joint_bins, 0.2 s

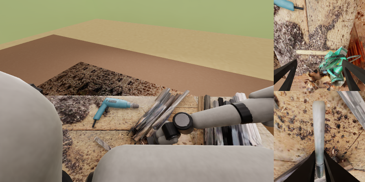R joints -56 44 -102 -122 -62 -13 -61, 227 -44 91, -1 -1 -100, -22 98 0, 15. L joints -71 115 -73 -113 1 -14 -70, 280 469 347, 0 1 -100, -100 1 0, 89. Torso joints 680. Base. Camera 64 58 665, 71 0 -70, 1 -100 0

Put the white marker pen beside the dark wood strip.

127 94 133 144 126 96 123 0 128 128 128 128 128 128 128 254 128 128 128 128
